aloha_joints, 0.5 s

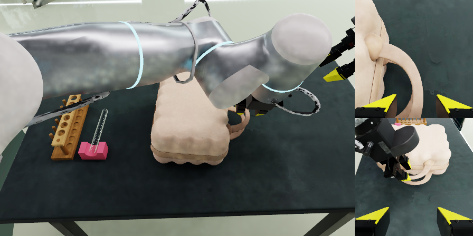R joints 38 -13 -31 99 -3 21 -77, 629 -358 262, 4 65 -76, 100 -6 0, 52. L joints -36 -73 8 68 54 33 -58, 615 -180 116, 40 0 -92, -7 -100 -3, 40. Camera 99 20 699, 65 2 -76, 0 -100 -3
[-0.634, -1.274, 0.138, 1.179, 0.939, 0.582, -1.018, 0.47, 0.671, -0.222, -0.534, 1.726, -0.045, 0.372, -1.342, 0.61]

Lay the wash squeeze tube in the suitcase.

[-0.731, -1.148, 0.099, 1.199, 0.878, 0.448, -0.978, 0.48, 0.671, -0.222, -0.534, 1.726, -0.045, 0.372, -1.342, 0.62]
